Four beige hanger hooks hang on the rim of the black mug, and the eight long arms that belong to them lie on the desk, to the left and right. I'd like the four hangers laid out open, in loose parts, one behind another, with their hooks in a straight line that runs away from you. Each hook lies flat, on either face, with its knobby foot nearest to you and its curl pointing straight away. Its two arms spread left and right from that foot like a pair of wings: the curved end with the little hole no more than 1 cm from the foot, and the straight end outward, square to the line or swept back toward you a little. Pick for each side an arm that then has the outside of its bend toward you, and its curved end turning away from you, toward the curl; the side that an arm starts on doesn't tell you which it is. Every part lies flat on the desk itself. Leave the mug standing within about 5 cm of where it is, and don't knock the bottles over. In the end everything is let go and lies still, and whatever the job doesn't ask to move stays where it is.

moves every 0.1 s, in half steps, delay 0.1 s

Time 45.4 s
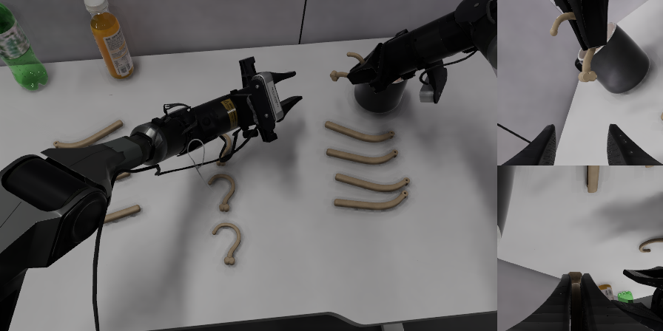C561 R546649376437575520449480416006 L522651377580521556527571435037

R460486493479526533495 L510476499508506497500
R478482500493514516495 L508476501506504494500
R490482501498506506495 L508478501506504494500
R494484504 L506480498504504494500
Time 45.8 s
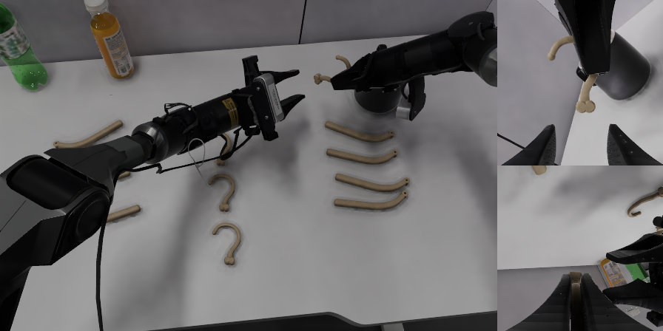C561 R540650375428566521443461428006 L523650377582518555525574437037

R496484502 L506484498
R496484502 L504488500
R496486502 L502492500
R496490502
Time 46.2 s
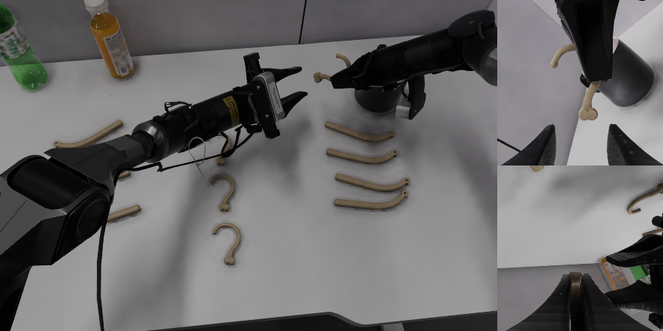C561 R539649375428566522442460429006 L523648377583516554526575439037

R498496502
hold
hold
hold
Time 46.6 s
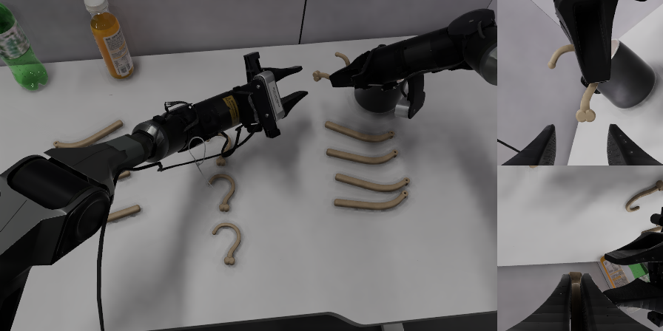C561 R539648375428565522442460429006 L524648377583515554526574439037

L521506512494500504500
L543510521487502507500
L548516530487502507500
L550522524489500507500
L533522513494498506500
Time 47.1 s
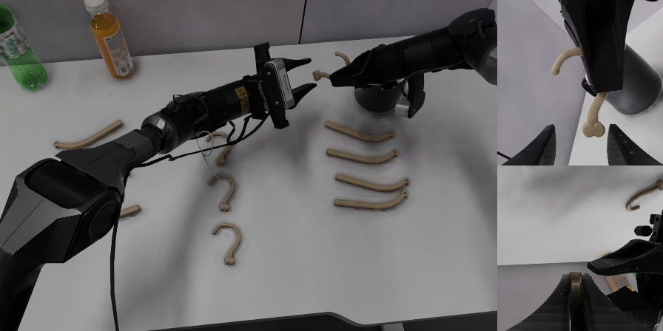C561 R539648375428565522442460429006 L529647381584518552525572436037

L518518505494498506500
L506512500
L504508500
L502508502
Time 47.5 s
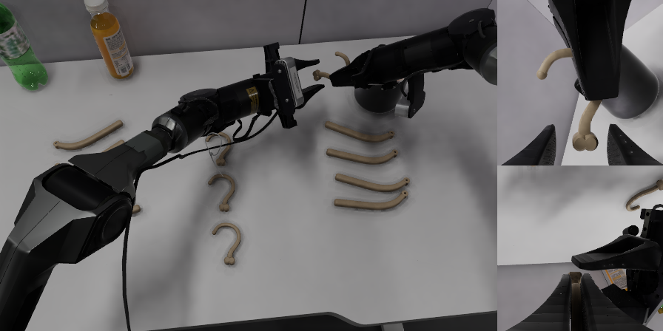C561 R539648375428565522442460429006 L531649381584520551523571433037

L502506502
L502506500
L504504498
L502504498
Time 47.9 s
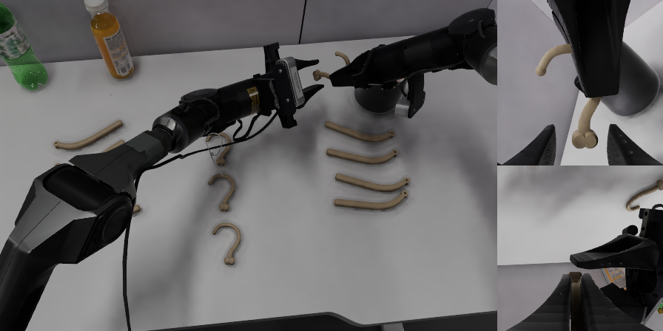C561 R539648375428565522442460429006 L531650382583521552523571433037

hold
hold
hold
L500500500502500500463
L500500500502500500463
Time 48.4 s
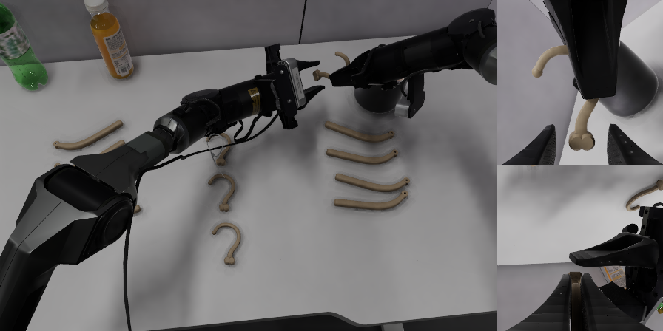C561 R539648375428565522442460429006 L532650382583521552523571433030

L500500500500500500477
L500500500500500500483
L500500500500500500483
L500500500500500500483
R500500500500500500521
R500500500500500500521
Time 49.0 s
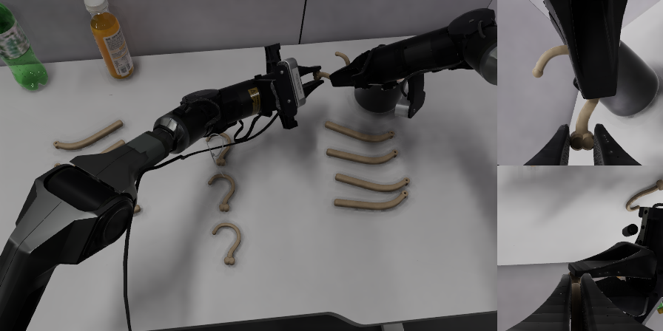C561 R539648375428565522442460429009 L532650382583521552523571434017

R500500500502500500515
hold
hold
hold
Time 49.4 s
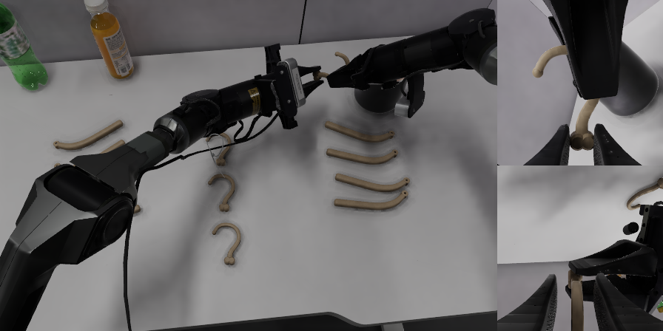C561 R539648375428565523442461429026 L532650382583521552523571434017

hold
R515486491
R531472484500498498500
R533476482513480485500
R532492480526464470500
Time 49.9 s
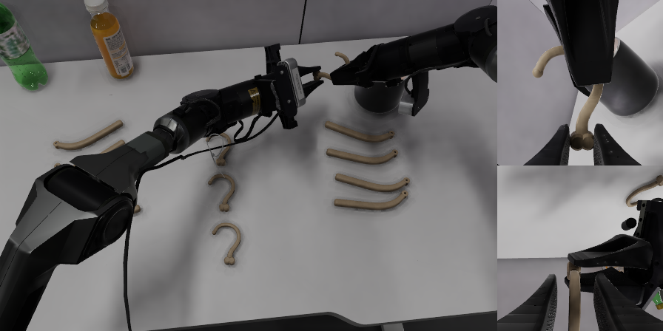C561 R541645375428565524442462428026 L532650382583521552523571434017

R526510480546442451500 L488506499486488501490
R524516480557426440500 L476512498474476504490
R519520481563412433500 L448520498453452507490
R517524487566404429500 L426520498439432505490
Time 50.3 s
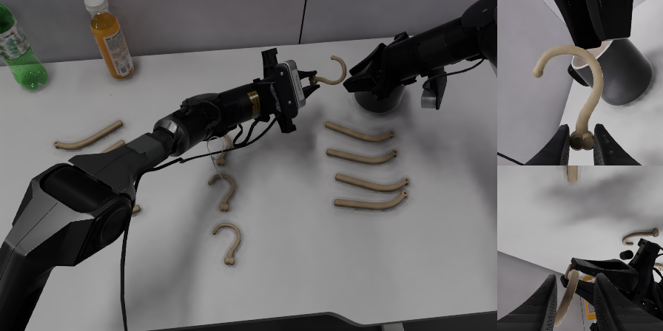C561 R546646372438576520462493408026 L529653381578529556526566430017

R517526491562398428500 L404524497430414503490
R517526493560394426500 L388530494424404500490
R517526493554390428500 L378536491420400496490
R519526493549388430500 L375540489418398494490
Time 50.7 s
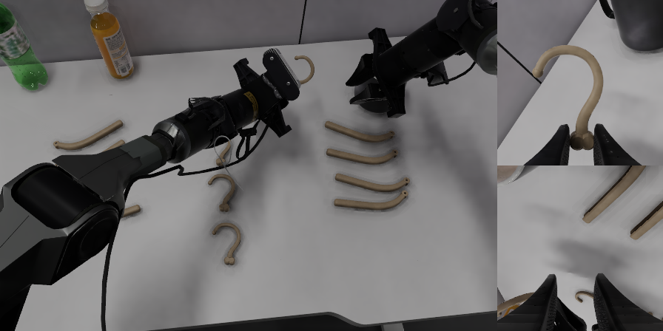C561 R548649370458589517523528407026 L515658380546555569558540429017

R519530491541384431500 L381542485421400488490
R519530489535382430500 L387538483423404482490
R517530491531380430500 L403542487433420481490
R517528491527380432500 L411548489443434484490
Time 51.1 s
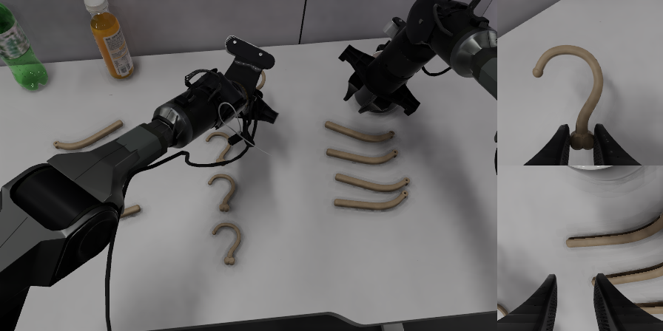C561 R549653370479596518582527449026 L498664377515581556591512459017

R515528493521378433500 L429552491455448487490
R516526495517378433500 L442554492463458487490
R514526495511376433500 L464556495477474492490
R514526495507376432500 L482554499488486495490
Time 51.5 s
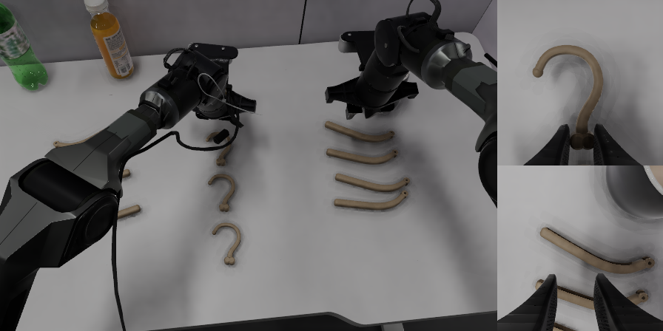C561 R550657368499598521599498515026 L487672376507593537599498486017

R512524497503380436500 L492534503496494498490
R512522497499384438500 L496514506
R510518501498406448500 L497502508
R508516501497424458500 L497500508
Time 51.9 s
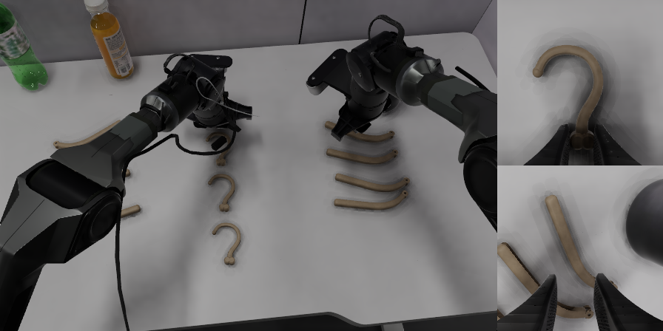C561 R550661366515595526564471571026 L486677375506594533599497490017

R506510504498456474500 L495500508
R504508504499476486500 L495500508
R504504504500490494500 L497500508
R502506504500494496500 L498502504
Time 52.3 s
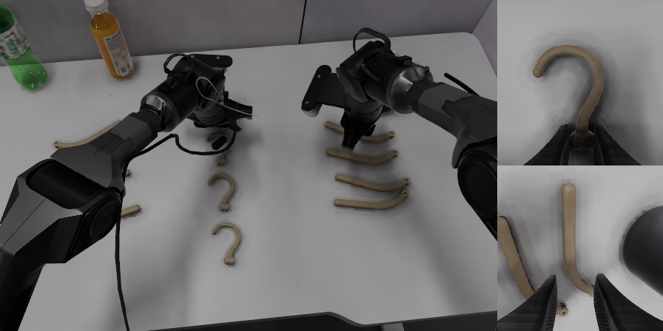C561 R550662365520594529541465584026 L486677375507594534599496490017

R502506504500496496500
R502506504
R502504504
R500504502
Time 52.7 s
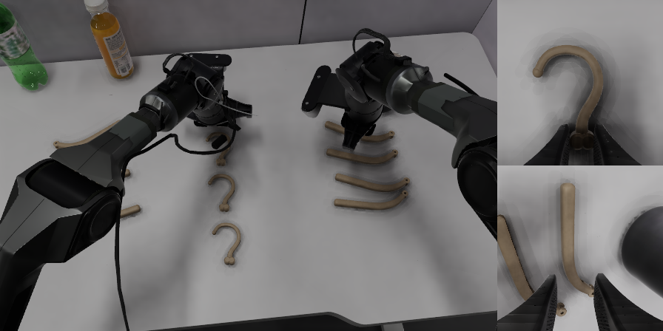C561 R550662366520593529540465585026 L486677376507594534599496490017

R500504500
hold
hold
hold
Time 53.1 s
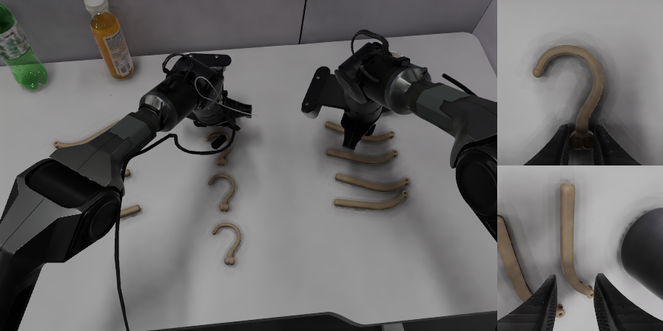C561 R550662366521593530539464585026 L486677376507594534599496490017

hold
R502520502502502498500 L500500498500500500516
R504540502504502498500 L500500500500500500516
R506554504504504498500 L500500500500500500513
R506558506504504498500
R505552508504504498500
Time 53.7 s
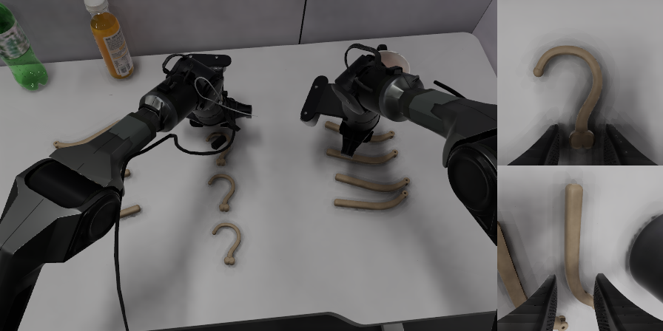C561 R551669366522592531538463585026 L486677376507594534599496490031

R505546510
R506528506
R504512504
R504502502
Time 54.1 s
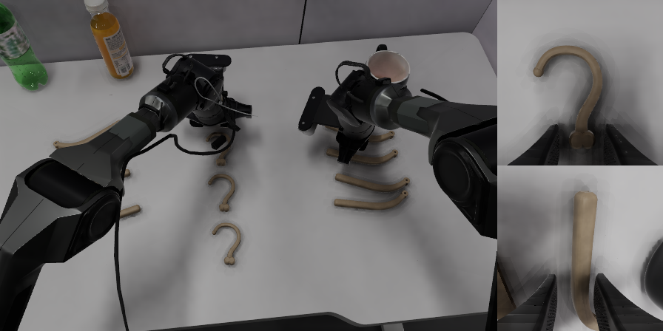C561 R551675367523592532537461584026 L486677376507594534599496490031

R504502500
R504502500
R504502500
R502502500
hold
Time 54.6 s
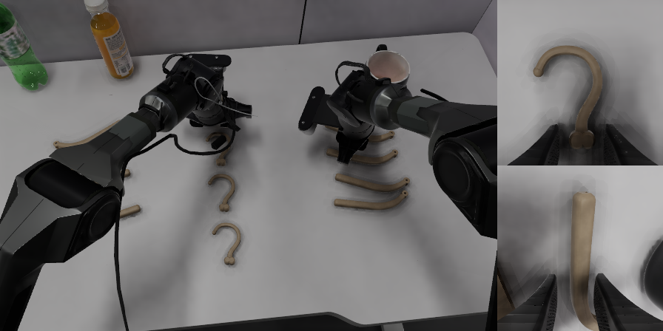C561 R551675368523592532538461584026 L486677376507594534599496490031

R502502500500502502475 L500474498500500500494
R502502500500502502475 L500448498500500500494
R502502498500502500488 L483430481495512508500
R502500498500502500490 L468414466493526512500
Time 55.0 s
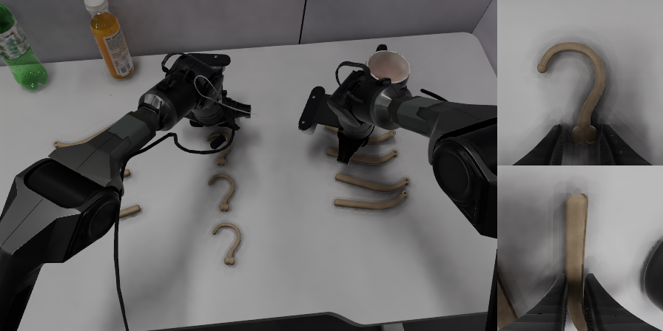C561 R551676368523592533538461584012 L485677375506594533600496491027

R500476498500500500490 L437432427484552521500
R498450498498498500490 L408462395476572530500
R483430483496494500490 L387488373472586532500
R468416472496494500490 L382498365472592528500
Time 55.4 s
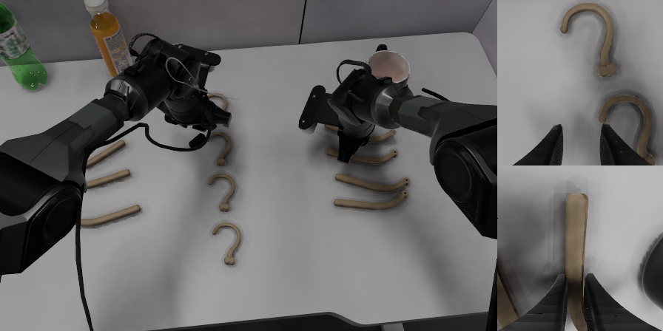C561 R551675368523592532538461584012 L477666365504597525595504469026

R432430445494488500490 L382498365474592520500
R398450420492480499490 L386494369479590514500
R373472396490474497490 L393494378483584507500
R369486382488472497490 L399496382486578503500
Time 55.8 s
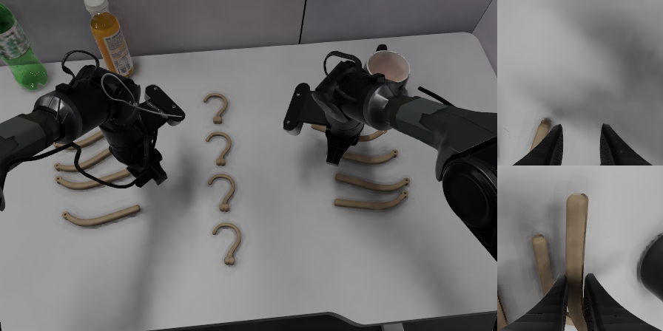C561 R543665361522593531534463587012 L455666342497600506567506426026

R369492378490472497490 L419496406490562499500
R369490380492472497490 L437496427494548498500
R371488382494472498490 L467496461498528496500
R371488380494472500490 L487496485502516496500
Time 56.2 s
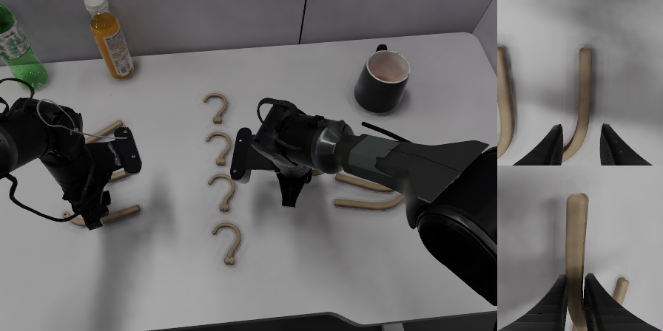C561 R518665339518594529514468594012 L439665323497600497534498406026

R371488380496472502490 L500496500504506498500
R369488382498474502490 L504496502
R369492382500476504490 L504496502
R369494382500476504490 L502496502
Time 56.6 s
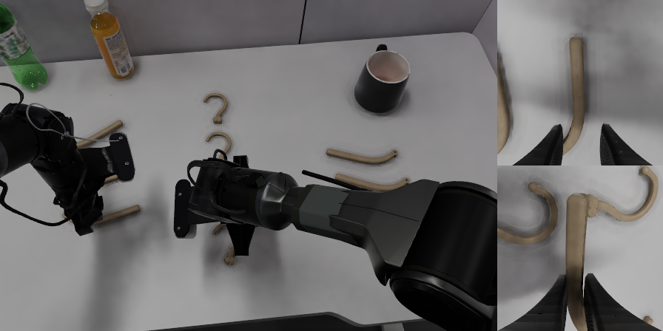C561 R499664323513594530500470595012 L438665322498600497530498405026

R374500386499480508490
R380502389499482508490
R405514409499488508490
R427522428500492506490
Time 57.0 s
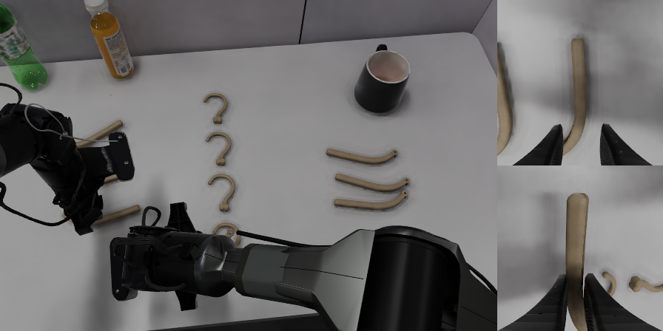C561 R475666302505595532487469594012 L438664322498600498530499405026

R463534457498496504490
R489542481
R509532493
R520522498
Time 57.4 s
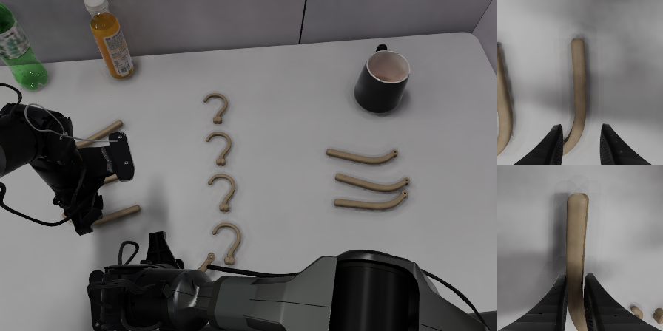C561 R470672295503595531485469594012 L438664322498600499530499405026

R516508499
R506494502
R500488504
R500488504
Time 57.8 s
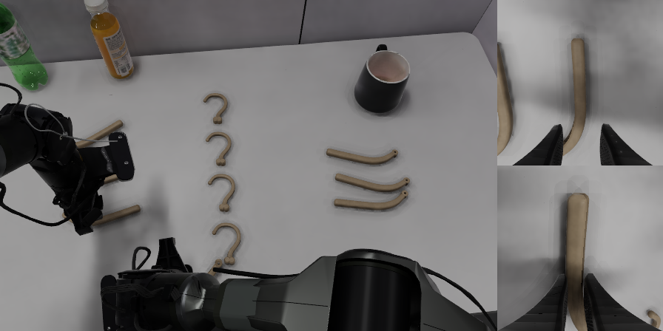C561 R473676294503595530486470594012 L438664322498600499530499405026

R500488504
R498490504
R498490502
R498494500
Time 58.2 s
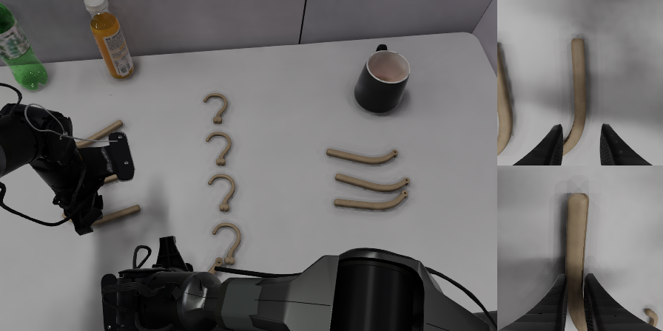C561 R473675295503595531486470594012 L438664322498600499530499405026

R498496500
hold
hold
R490500497472498494490 L500520500
R484500497445498488490 L500542502
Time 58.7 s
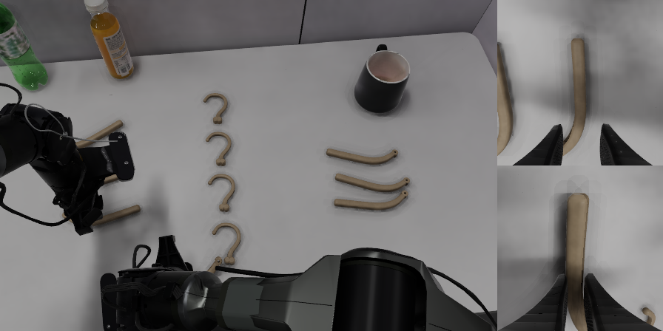C561 R472674295502595530486470594012 L438664322498600499530499405026

R498506496441496488490 L500556502
R519516489451496490490 L498564500
R521520486473496492490 L498560500
R511516487484498495490 L498556500
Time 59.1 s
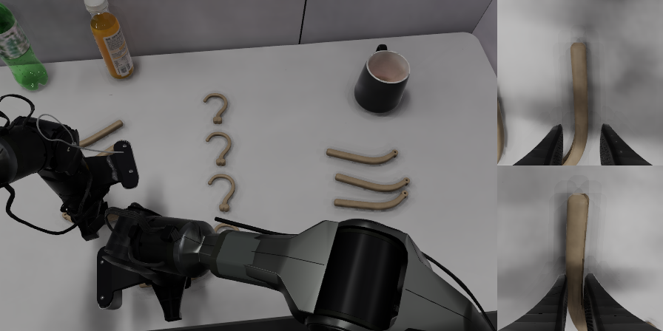C561 R472673297506600506485495599012 L438672323499600499530500405026

R505514488492498495490 L498538500
R503512488494498498490 L498522498
R501510490 L496512498
R501510490 L496510498
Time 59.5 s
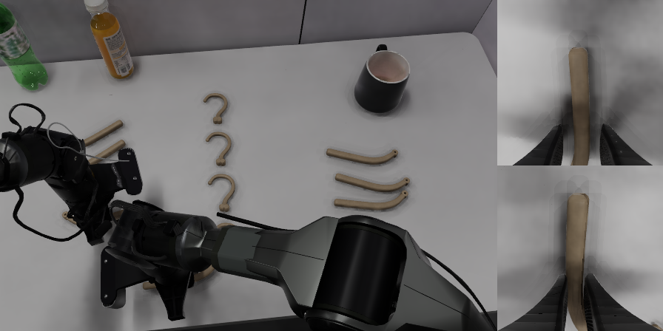C561 R473674296507600503484498599012 L438676323499600500530500405026

R501508490 L496510496
R500506494 L496510496
R500502496 L496508498
L496504498
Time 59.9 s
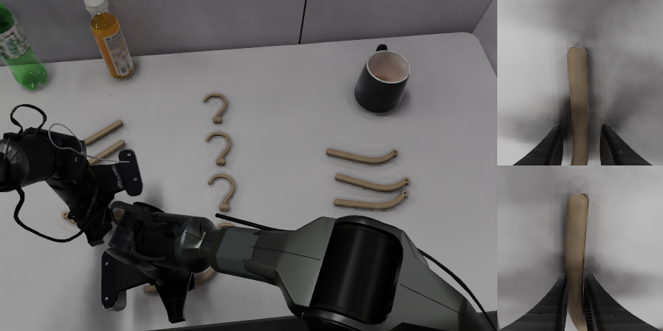C561 R473675295507600501484500599012 L438677323499600499530500405026

hold
hold
hold
R500500500500500500516
R500500500500500500516
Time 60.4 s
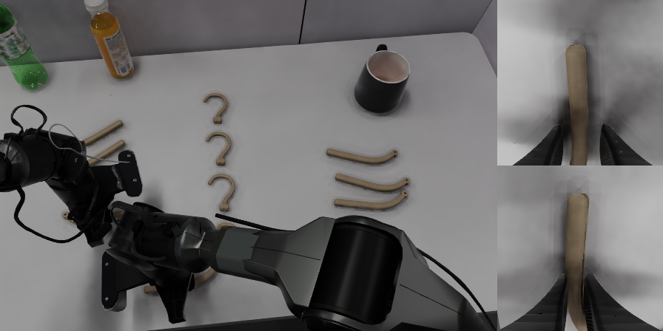C561 R473675295508600501484500599013 L438678322499600499530499405026

R500500500500500500512
hold
hold
hold
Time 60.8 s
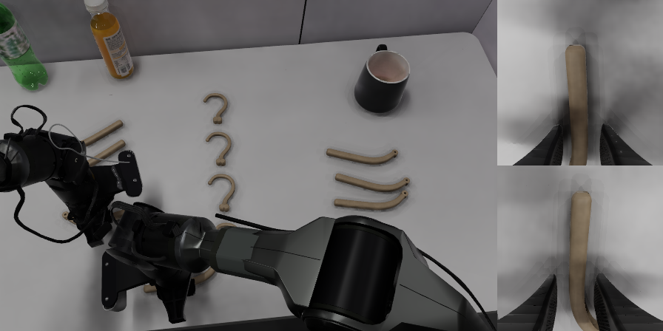C561 R473675295508600501484500599026 L438678322498600499530499405026

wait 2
R500472500500500502500
R500444498502500504500
R521426508 L502500500498500500473
R543418521502498506500 L502500500500500500473
R593442541498498502500 L500500500500500500487
